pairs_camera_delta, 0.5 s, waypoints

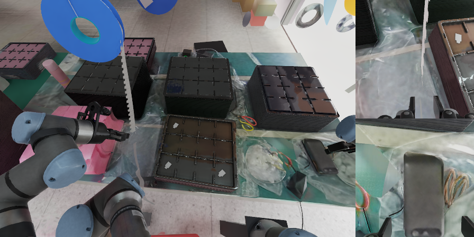R 673 140 627, 4 47 88, 100 -5 -2, 87. L -225 70 621, 39 16 90, 89 18 -42, 27. Camera 750, -4 -54 -84

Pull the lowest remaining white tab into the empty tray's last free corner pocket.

R: position x=+0 y=+0 z=+0 rotation rx=+0.1 ry=+0.0 rz=+0.0 grip=+1 | L: position x=+17 y=-9 z=+36 rotation rx=-0.2 ry=+0.0 rz=-0.2 grip=+1
